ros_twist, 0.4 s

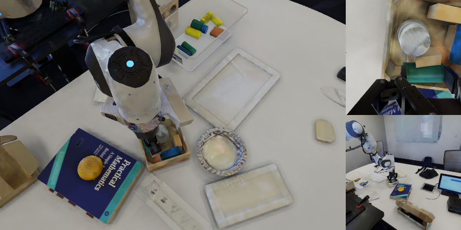R 624 -32 68, 0 0 -100, 92 -38 0, 56. Camera 825 -151 684, -30 33 -89, 74 67 0

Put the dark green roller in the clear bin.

twist: {linear: {x: -0.018, y: 0.000, z: 0.034}, angular: {x: 0.00, y: 0.00, z: 0.00}}
gripper: {position: 0.016}
